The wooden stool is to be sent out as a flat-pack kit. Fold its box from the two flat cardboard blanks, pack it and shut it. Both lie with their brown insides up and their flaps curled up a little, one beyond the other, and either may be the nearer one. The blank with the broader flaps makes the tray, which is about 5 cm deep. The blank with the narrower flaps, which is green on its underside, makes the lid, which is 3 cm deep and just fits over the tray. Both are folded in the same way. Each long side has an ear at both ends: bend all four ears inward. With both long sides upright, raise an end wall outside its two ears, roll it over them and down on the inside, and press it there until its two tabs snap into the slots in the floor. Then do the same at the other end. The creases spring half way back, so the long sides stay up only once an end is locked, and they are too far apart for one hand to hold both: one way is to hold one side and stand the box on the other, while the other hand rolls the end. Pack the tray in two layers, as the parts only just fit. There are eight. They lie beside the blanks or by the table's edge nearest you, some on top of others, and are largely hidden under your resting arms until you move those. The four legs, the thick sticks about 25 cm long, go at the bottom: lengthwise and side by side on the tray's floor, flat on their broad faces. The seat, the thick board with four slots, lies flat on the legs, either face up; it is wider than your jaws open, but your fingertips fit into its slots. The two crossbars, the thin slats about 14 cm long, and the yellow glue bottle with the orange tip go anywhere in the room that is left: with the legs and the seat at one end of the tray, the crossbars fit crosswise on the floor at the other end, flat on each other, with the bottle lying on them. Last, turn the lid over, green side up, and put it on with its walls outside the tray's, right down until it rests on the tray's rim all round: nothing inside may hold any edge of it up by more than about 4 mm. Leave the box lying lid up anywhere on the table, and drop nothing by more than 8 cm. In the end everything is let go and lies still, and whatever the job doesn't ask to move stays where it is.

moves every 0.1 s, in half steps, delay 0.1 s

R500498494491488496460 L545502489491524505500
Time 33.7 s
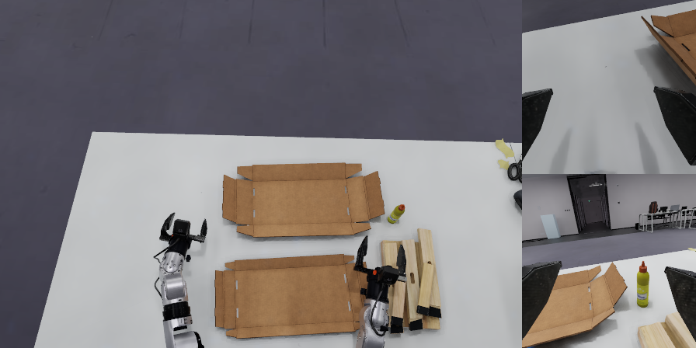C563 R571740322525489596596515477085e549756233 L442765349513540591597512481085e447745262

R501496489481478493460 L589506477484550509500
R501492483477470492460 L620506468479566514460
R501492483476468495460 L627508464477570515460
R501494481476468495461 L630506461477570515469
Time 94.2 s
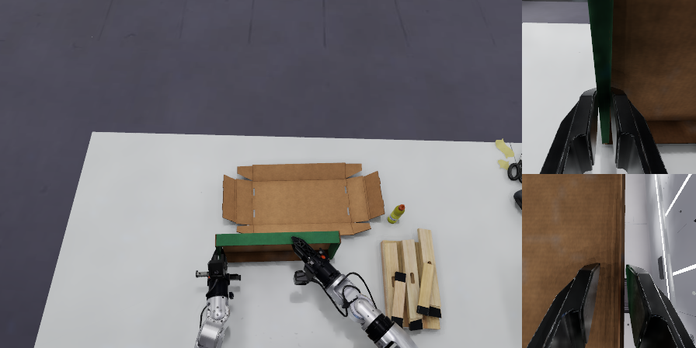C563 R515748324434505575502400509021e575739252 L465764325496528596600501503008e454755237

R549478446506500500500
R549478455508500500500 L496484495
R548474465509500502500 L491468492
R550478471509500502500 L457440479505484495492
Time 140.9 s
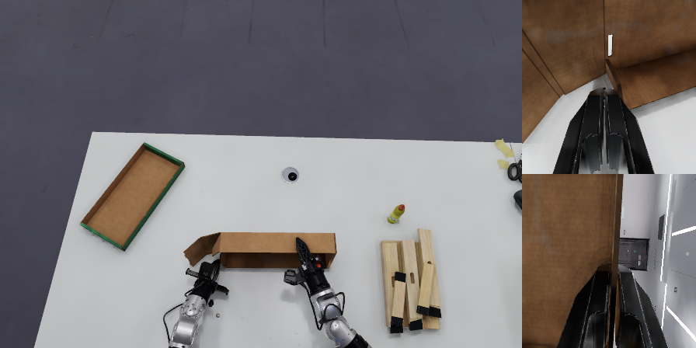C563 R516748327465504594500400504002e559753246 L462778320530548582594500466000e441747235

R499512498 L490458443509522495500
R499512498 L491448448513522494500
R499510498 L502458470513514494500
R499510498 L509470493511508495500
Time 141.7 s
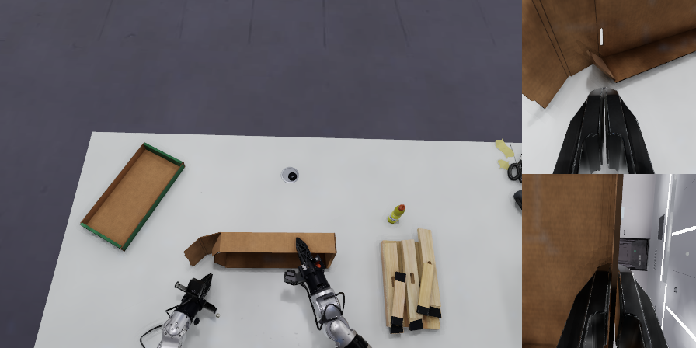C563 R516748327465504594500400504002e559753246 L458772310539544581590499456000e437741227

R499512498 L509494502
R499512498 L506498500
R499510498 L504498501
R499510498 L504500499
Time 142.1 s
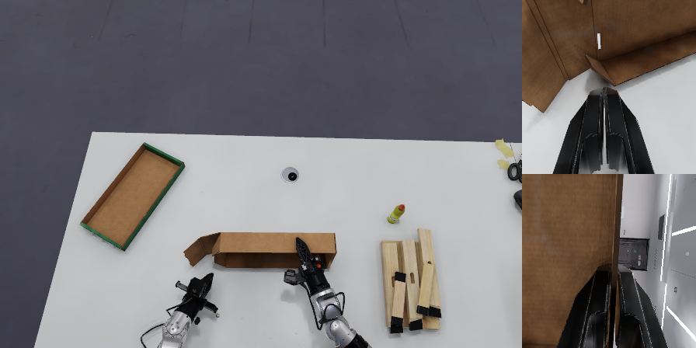C563 R516748327465504594500400504002e559753246 L459771310540543581590499456000e437741227

R499512498
R499510498
R499510498
R499512498
R499512498 L471492500504502499540
R499510498 L442482502507506496540
R499510498 L422478504509504495532
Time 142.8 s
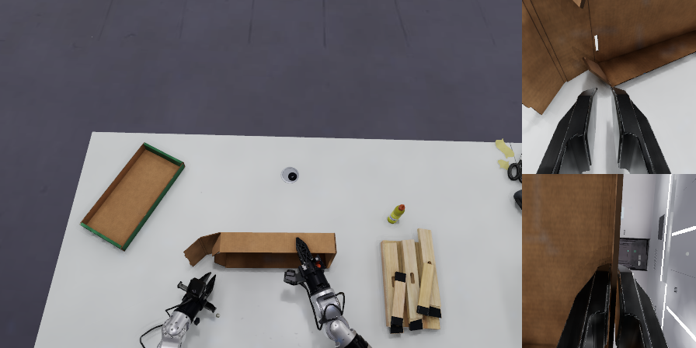C563 R516748327465504594500400504002e559753246 L457771309543541580588499453031e437741227

R499510498 L416476505511504495513
R499512498 L414474504511504495500
R499510498 L416474505512502497500
R499512498 L414474504511502495500
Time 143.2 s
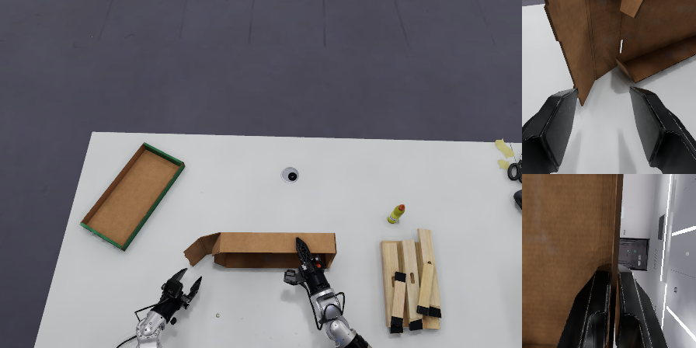C563 R516748327465504594500400504002e559753246 L444767310548535581586498449043e434739230

R499512498 L411472502511502495500
R499510498 L411474501509502495500
R499512498 L437482528506498498500
R499512498 L460488557
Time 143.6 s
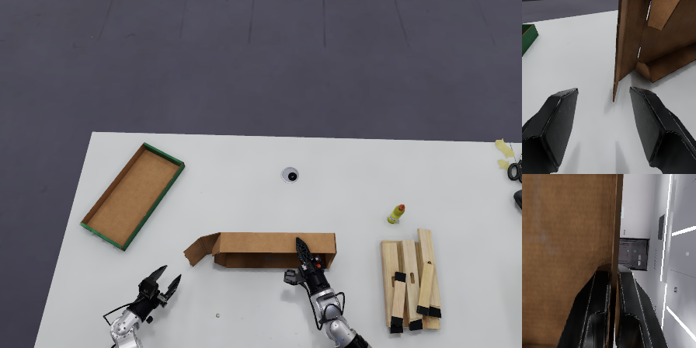C563 R516748327465504594500400504002e559753246 L432762313551527581585498447043e433738237

R499512498 L478496562
R499512498 L485510556494496502500
R499510498 L489514557492494502500
R499510498 L493514562494492502500
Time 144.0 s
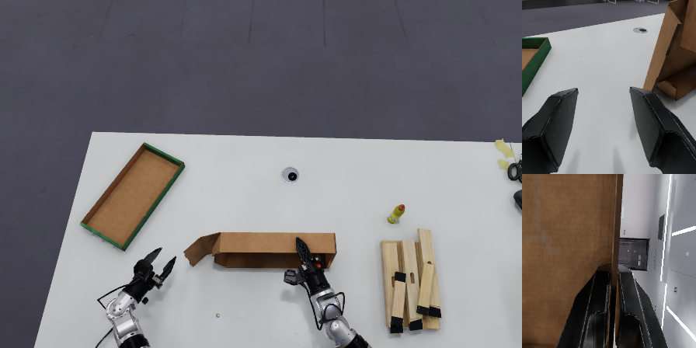C563 R516748327465504594500400504002e559753246 L430761325550526582585499448043e434738250

R499510498 L493514564494492502500
R499512498 L493514541494494502500
R499510498 L494516514494496502500
R499510498 L517512487496506501500
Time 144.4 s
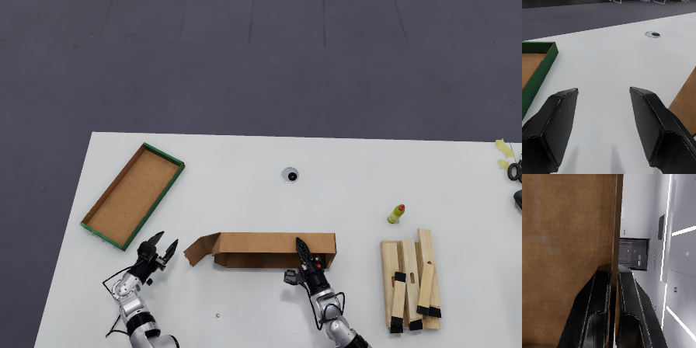C563 R516748327465504594500400504002e559753246 L430762334548528583587498451043e436737258

R499510498 L539500476498516501500
R499512498 L559494466500518500500
R499510498 L564488461504516501500
R499510498 L545482477506510500500
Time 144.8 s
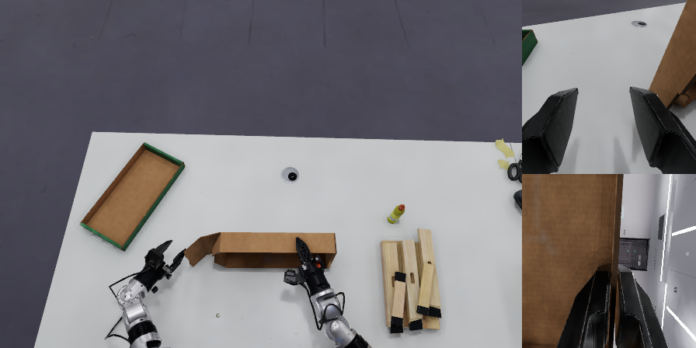C563 R516748327465504594500400504002e559753246 L439766326555531578582496443043e435739251

R499510498 L545478481508506500500
R499510498 L551482475506504498500
R499510498 L543488475
R499510498 L549484484506502498508
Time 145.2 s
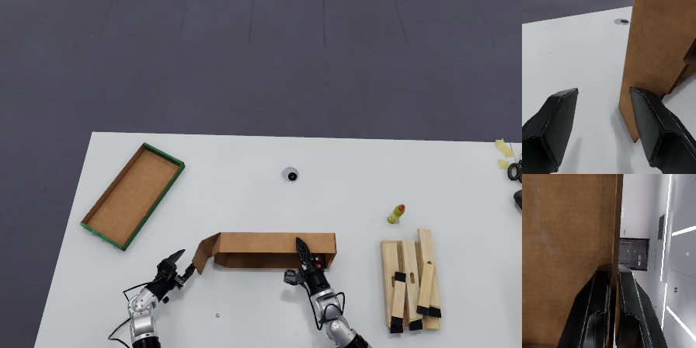C563 R516748327465504594500400504002e559753246 L447766320558530576580497440043e435741242

R499512498 L558490484504498499508
R499510498 L546492487504500499505
R499510498 L551494498
R499512498 L559500504
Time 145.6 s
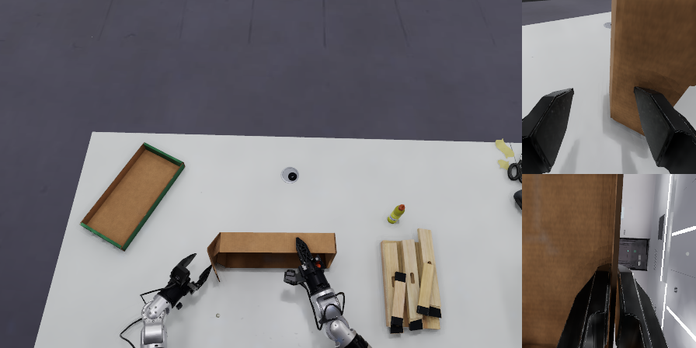C563 R516748327465504594500400504002e559753246 L455765318557528577581498441051e437743237

R499512498 L572502511501500502507
R499510498 L570500520501500502507
R499510498 L544500516
R499510498 L536500517502496501500
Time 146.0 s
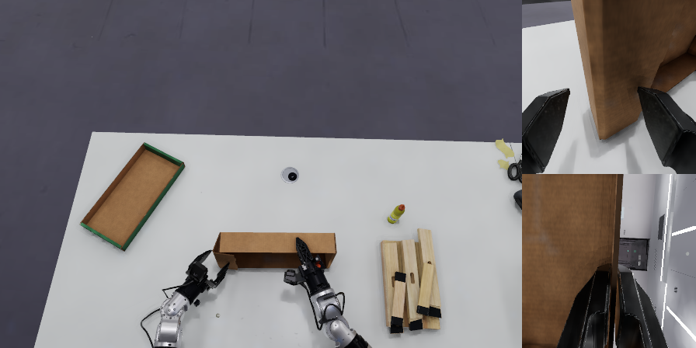C563 R516748327465504594500400504002e559753246 L467765321558527577581497441057e439746238

R499510498 L534502517506490498500
R499510498 L532500516506490498500e528524504
R499510498 L516498514508482500492
R499510498 L512496513508478500492
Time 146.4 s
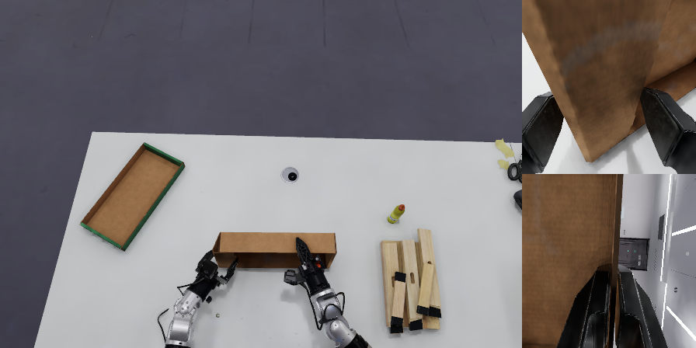C563 R517748327465504594500400504002e559753246 L470766324550524583586498449055e444749238

R499510496 L505494509510472497485
R497510497 L498496507512468497488
R497510497 L491496507514470498477
R497510497 L486494508513476501479
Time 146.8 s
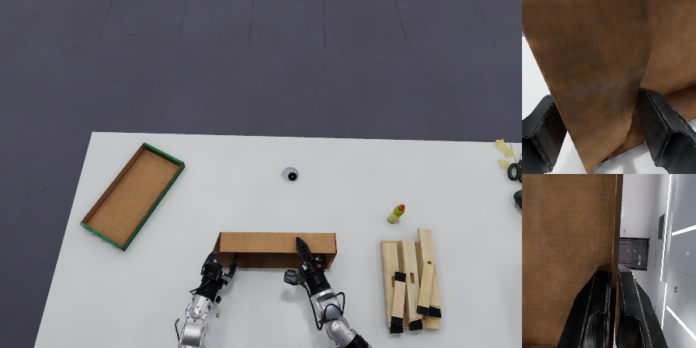C563 R517748327465504594500400504002e559753246 L470766325534518592594498465048e449752236

R497510497 L482496509513478501480
R497510497 L484496509509482502480
R497510497 L478496510511474501490
R499510498 L473496514515464500490
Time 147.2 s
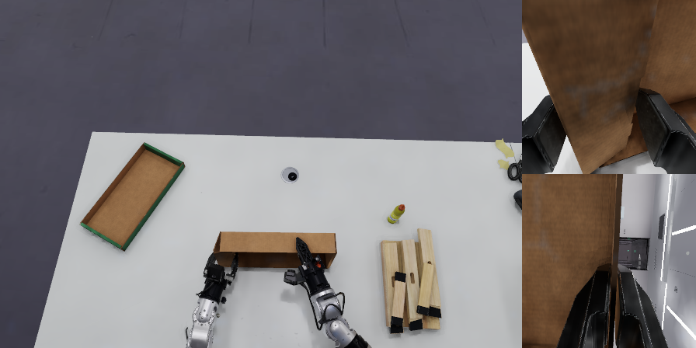C563 R516748327465504594501400504002e559753246 L470765325527513595596499473048e453754235

R499510498 L472498512513468501490
R502510499 L476498509507466502490
R504510499 L481498507503464503490
R504510499 L481498507501470502490
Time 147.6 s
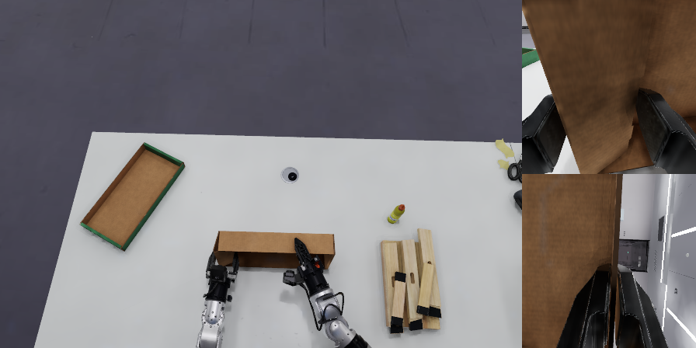C563 R515748327464504593501400504002e559753246 L469765327511508599599499489048e458756235

R506510500 L485498504501482502490
R506510500 L486498502499490502490
R506510500 L486498502501492502490
R506510500 L486498502501492502490
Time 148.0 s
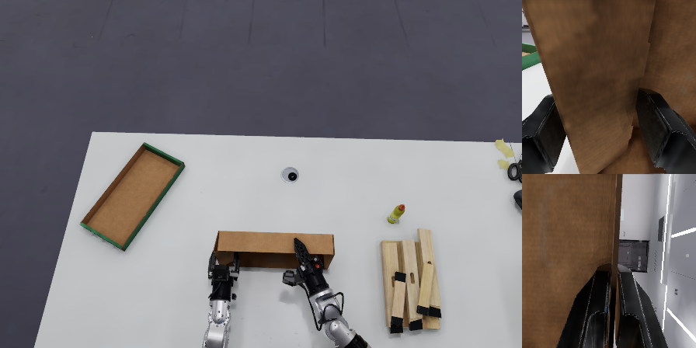C563 R515748327464504593501400504002e559753246 L469765327506508599600499494048e460757235

R506510500 L486498502501492502490
R506510500 L488498501501494502490
R508510500 L490498501501494502490
R508512500 L490498501
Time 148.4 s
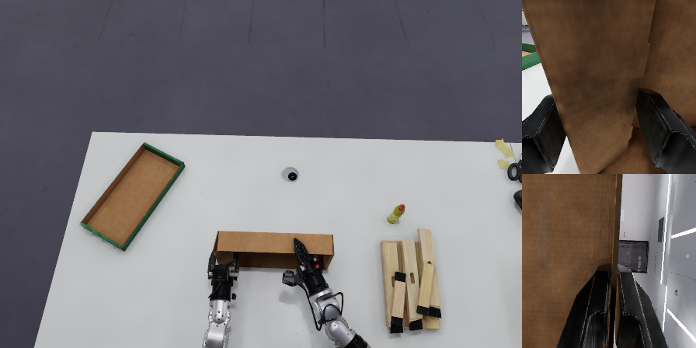C563 R515748327463504593501400504002e559753246 L468765327505508600600500495048e460757235

R508510500 L490498501
R509510502 L490498503
R509510502 L490498503
R511510501 L492498502
R511512501 L492498500
R511510501 L492498502
R511510501 L492498502
R511510501 L492498500
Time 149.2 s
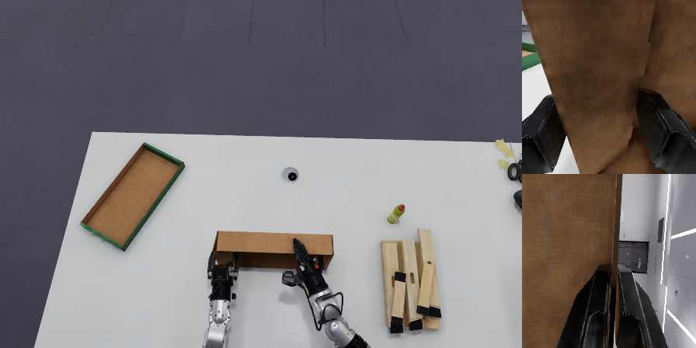C563 R515748327463504593501400504002e558753246 L468765327505508600600500495048e460756235

R511510501 L492498500
R511512501 L492498502
R511510501 L492498502
R511510501 L496498501501500504519
R511510501 L498496501504504505519
R511510501 L501496496503504503513
R511510501 L512498490502508501500
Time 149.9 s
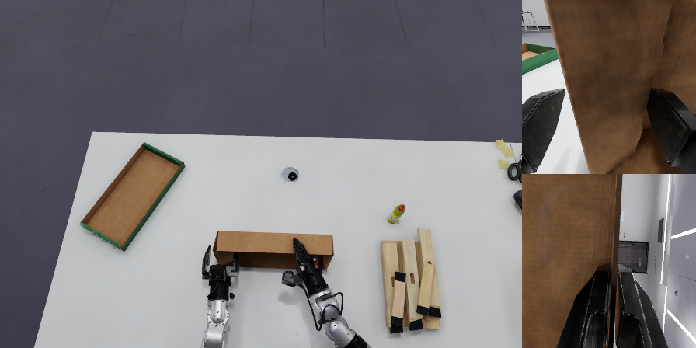C563 R515748327463504593501400504002e559753246 L466765327503507600600502497065e459756234

R511508501 L510496468496512501500
R509508502 L510496449492518500500
R509508502 L514492434487532499500
R509508502 L515490427487540498500
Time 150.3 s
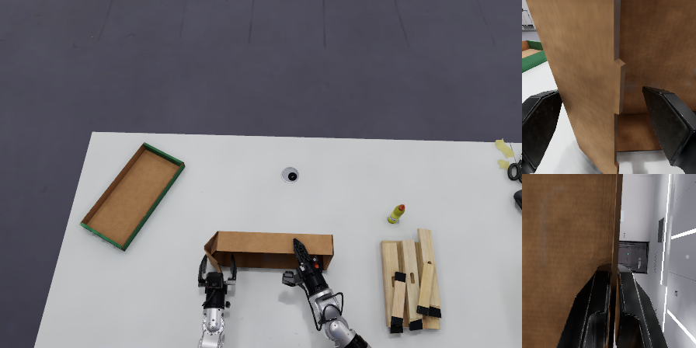C563 R515748326463504593500400504002e559753246 L464766319508513599600503491065e455753228

R509508502 L502488427485548498492
R509508502 L490488430485550498492
R509508502 L463488452485550500492
R509508502 L442488471487548499495
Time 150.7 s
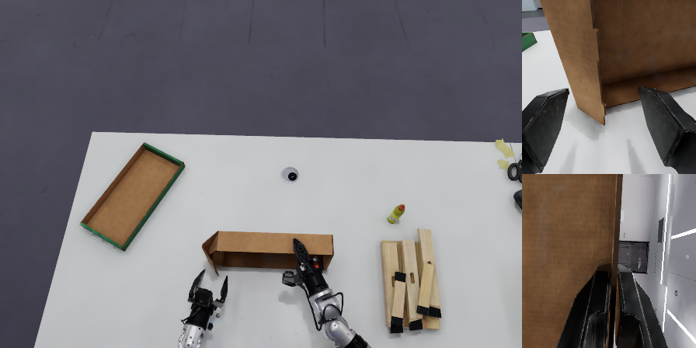C563 R515748326463504593500400504002e559753246 L461765307535523591593503463056e444745222

R509508504 L423494499489544499493
R509508502 L415498516491540496495
R509508502 L441500513493524496500
R509508502 L468506497493510498500
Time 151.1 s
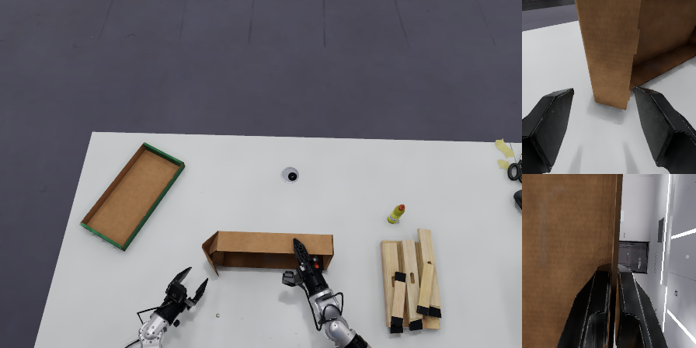C563 R515748326463504593500400504002e559753246 L448764310555527579582502443050e436740227

R509508502 L493504490
R509508502 L496500493
R509508502 L496498495
R509508502 L496498495
